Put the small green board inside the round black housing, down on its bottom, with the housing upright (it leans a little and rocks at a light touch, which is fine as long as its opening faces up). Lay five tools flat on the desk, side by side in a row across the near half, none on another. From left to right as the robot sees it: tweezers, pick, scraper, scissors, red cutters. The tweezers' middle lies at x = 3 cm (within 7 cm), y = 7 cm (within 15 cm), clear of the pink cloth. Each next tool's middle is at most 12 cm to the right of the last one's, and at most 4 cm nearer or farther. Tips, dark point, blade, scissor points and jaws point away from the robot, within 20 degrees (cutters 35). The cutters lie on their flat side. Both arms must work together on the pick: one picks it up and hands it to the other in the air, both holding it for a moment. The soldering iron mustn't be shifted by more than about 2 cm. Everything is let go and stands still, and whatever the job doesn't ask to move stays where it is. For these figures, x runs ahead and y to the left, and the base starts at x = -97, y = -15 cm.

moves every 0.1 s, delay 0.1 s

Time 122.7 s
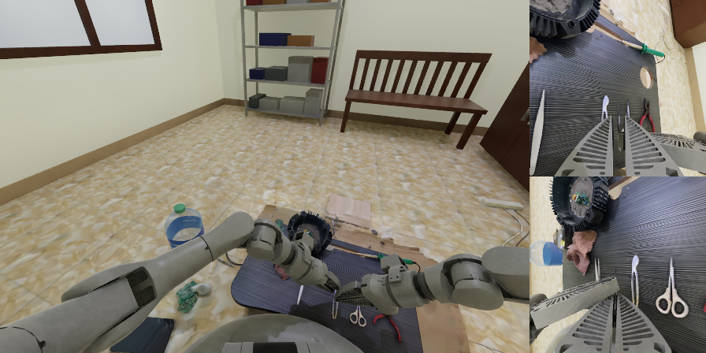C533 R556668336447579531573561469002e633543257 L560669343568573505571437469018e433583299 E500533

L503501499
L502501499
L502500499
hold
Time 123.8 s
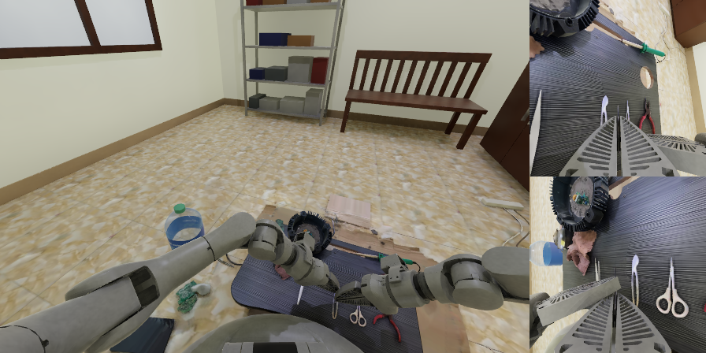C533 R556668336447579531573561469002e633543257 L561669343568573505571436470002e434583299 E500533

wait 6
R500500500500500499540
R500500500500500499540
R499500500500500500532
R499499502500500501510
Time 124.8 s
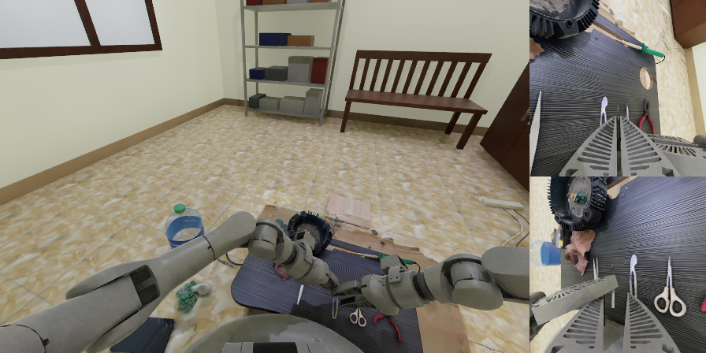C533 R556669336448580531573560469037e633543257 L561669344568573505571436470002e434583299 E500533

R499499502500500501505 L499501498
R499499502 L499501498
R499499502 L499502498
R499499502 L499502498
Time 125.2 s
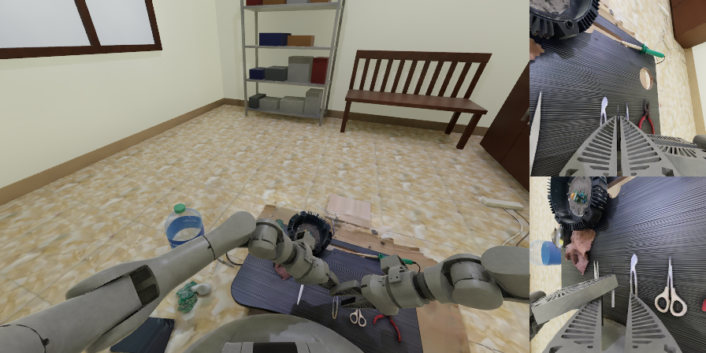C533 R556669336447579531573560469042e633543257 L561669344568573505571436470002e434583299 E500533

R501497501 L499501498
R502495500 L499501498
R506490499 L499502498
R509486497 L498504499
R514481501 L493507502503500508498
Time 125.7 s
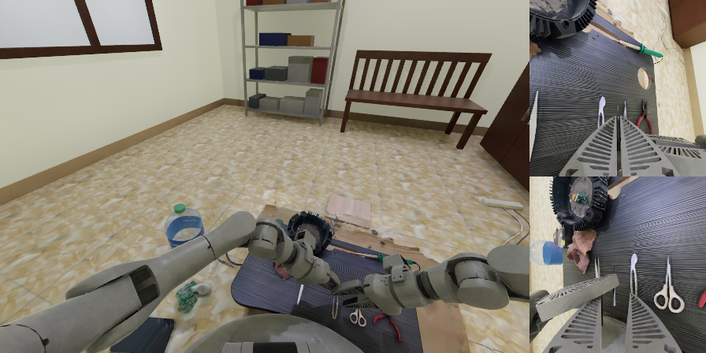C533 R557667334447579530573561468043e633543254 L562668343569573504570436470002e434583299 E500533

R517474510 L488509505506500515498
R513477518504500499500 L491504505508501517498
R505488511503500499500 L492503507508500517498
R501499499 L493502507508500517498
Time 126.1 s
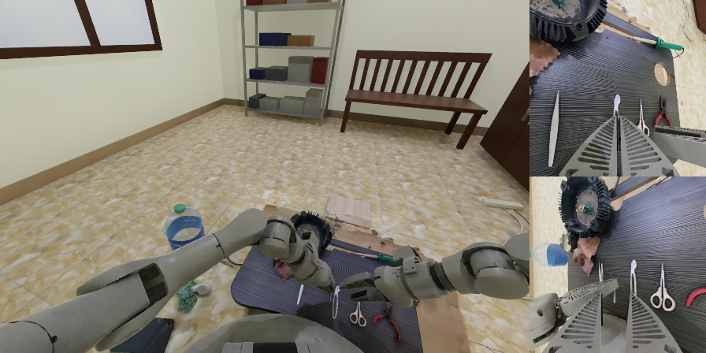C533 R562660337447579531573561469043e633540251 L556672344552585510582454465002e438582301 E500533

R501502495 L493502507508500517498
R502502496 L493502508508500517498
R501502497 L492503508508500517498
R501501498 L487498520510499518498e542418543
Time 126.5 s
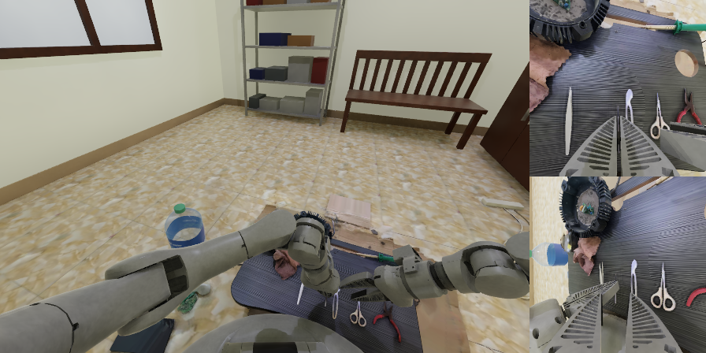C533 R562660336447579530573561469043e633540251 L553677342530594517589479460002e449576306 E500533

L485492532513498518498e556417530
L495490533511498510498
L506491524506499502498
L503501507
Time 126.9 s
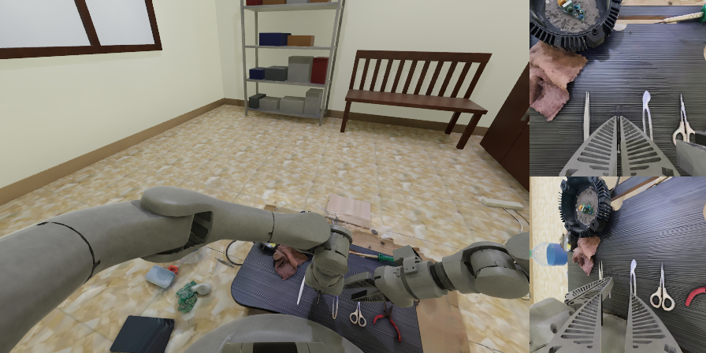C533 R562660336447579530573561469043e633540251 L549678347512596527592500460002e465553315 E500533

L500505502e509488501
L500506501e511485501
L502500508
L502500506
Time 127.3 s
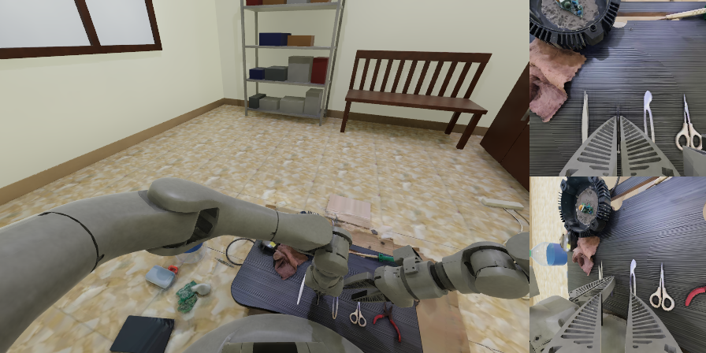C533 R562660336447579530573561469043e633540251 L549680347511596527592500460002e468550315 E500533

L500503503
L500504502e509488500
L500504502e511486500
L503497508
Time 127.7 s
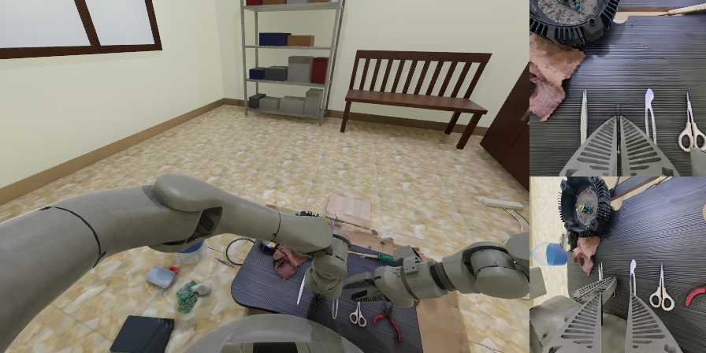C533 R562660336447579530573561469044e633540251 L549682347511596526592500460002e470549315 E500533

L502498506
L500500503
L500501502e507490500
L499501502e507490500
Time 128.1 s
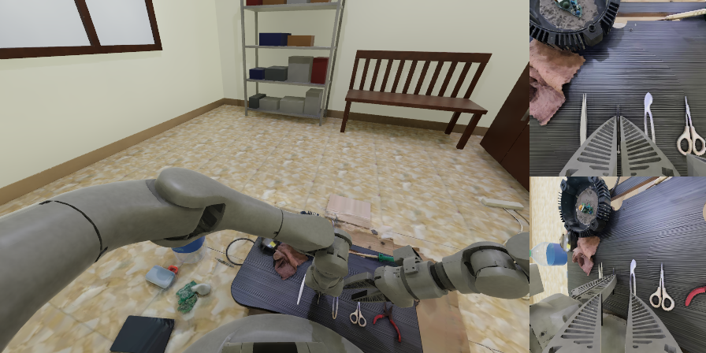C533 R562660336447579530573561469044e633540251 L549682348511596527592500460002e472547315 E500533

R500500500500500500500 L500500500500500500498 B500500500
hold
hold
hold
L500499501500500500534
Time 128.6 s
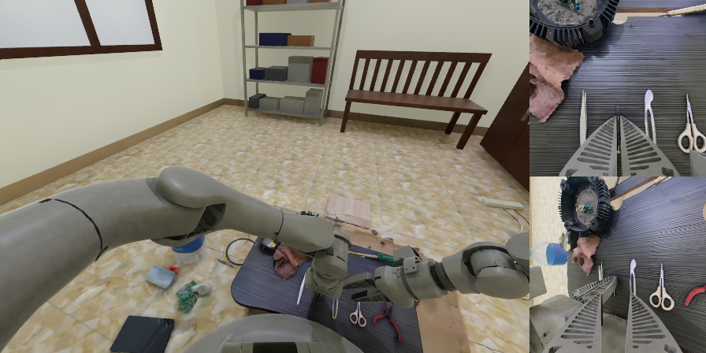C533 R562660336447579530573561469044e633540251 L549683347511596526592500460002e472546315 E500533

L500498501500500500534
L500500500500500500526
L500500500500500500508
L500499500
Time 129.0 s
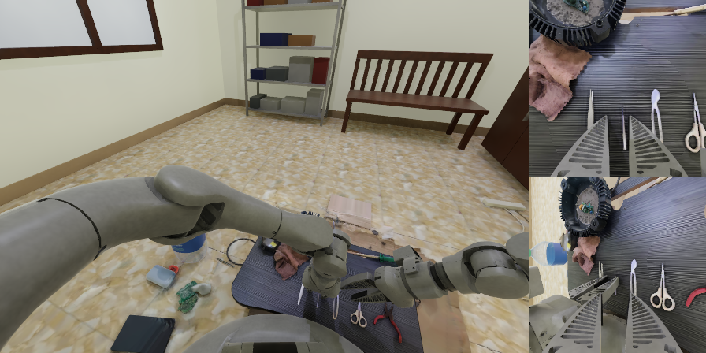C533 R562660336447579530573561469044e633540251 L546682347509596527592503460032e471546315 E500533

L500504500
L501504500
L501503501
L500503501
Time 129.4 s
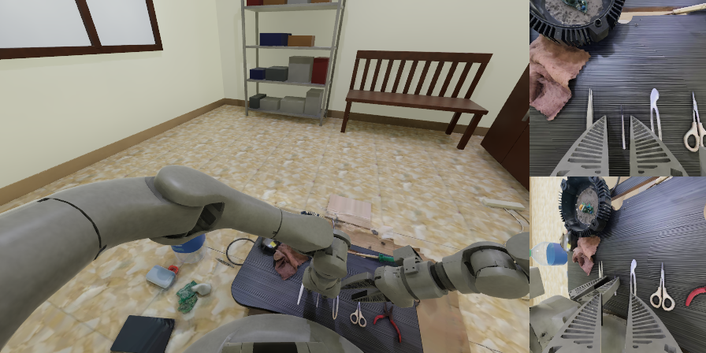C533 R562660336447579530573561469044e633540251 L546682347509596527592503460035e471546315 E500533

L500500501
L500496501
L499485502
L498475503e496473506
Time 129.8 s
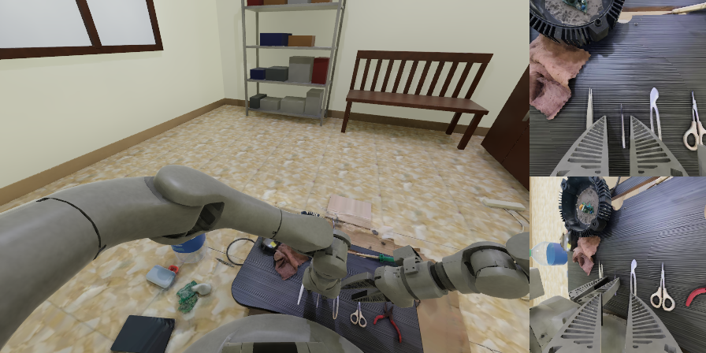C533 R562660336447579530573561469044e633540251 L546681347509596527592503460035e470545316 E500533

L488471508500499496500e481466511
L476473513500500494500
L468478515499499493500
L468485513499499493500
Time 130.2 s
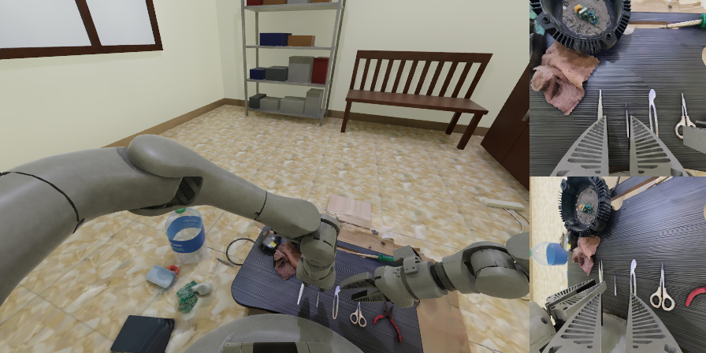C533 R562660336447579530573561469044e633540251 L542671347515596525592496460035e462535319 E500533

L472490511499499494500
L482494508499499497500e483486501
L486495507499500498500e489487500
L489493507500500497500
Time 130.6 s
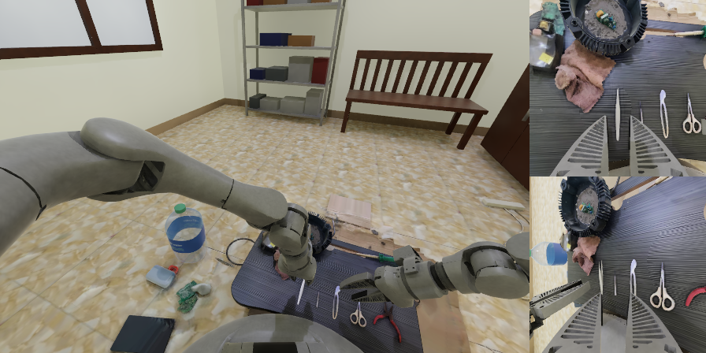C533 R562660336447579530573561469044e633540251 L533668350521595523591489461035e449530321 E500533

L486495506500500497500
L487497504
L490497504500499498500
L492498503
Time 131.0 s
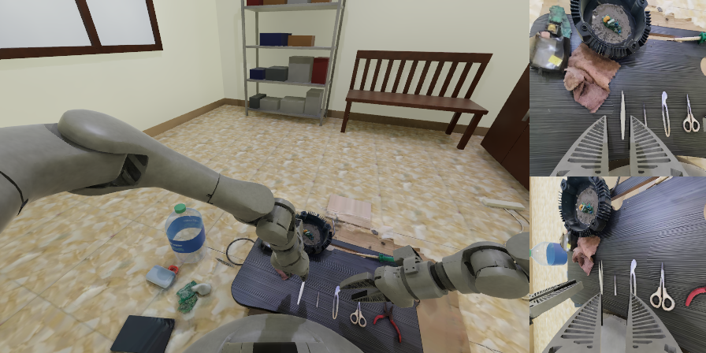C533 R562660336447579530573561469044e633540251 L529665352525594523591485461035e444527321 E500533

L492499503
L493498503500500499500
L494498503
L493499503500500499500
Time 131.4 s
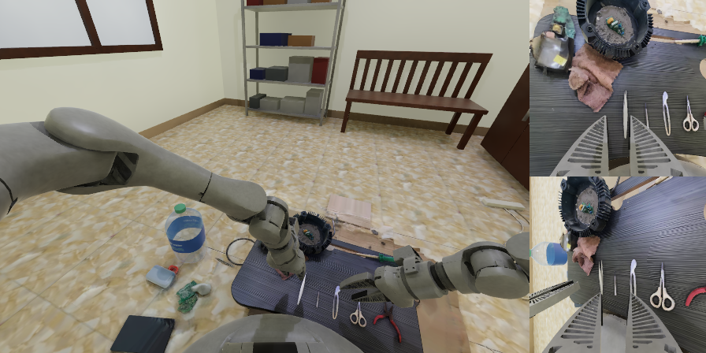C533 R562660336447579530573561469044e633540251 L527664352526594522591484462035e441527320 E500533

L495500502
L497501501
hold
hold
